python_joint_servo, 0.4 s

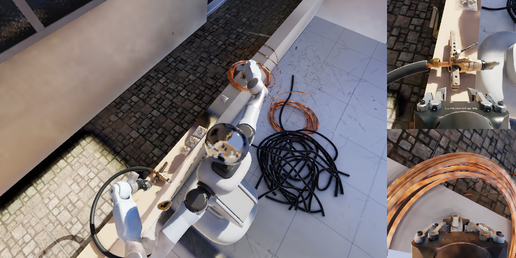R joints -157 -15 78 27 53 -5 -39, 345 -945 18, 26 -40 -88, 35 -81 47, 19. L joints 154 4 -116 -112 -32 28 69, 334 263 94, -4 -45 -89, -99 -13 10, 41. Camera -61 317 1385, 28 -37 -89, -80 -61 0
right.servo_j([-2.733, -0.259, 1.363, 0.468, 0.922, -0.087, -0.675])
right.gripper.move(0.019)
left.servo_j([2.693, 0.074, -2.022, -1.957, -0.558, 0.495, 1.197])
left.gripper.move(0.041)

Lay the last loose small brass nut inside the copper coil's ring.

right.servo_j([-2.731, -0.264, 1.353, 0.463, 0.931, -0.085, -0.675])
right.gripper.move(0.030)
left.gripper.move(0.042)
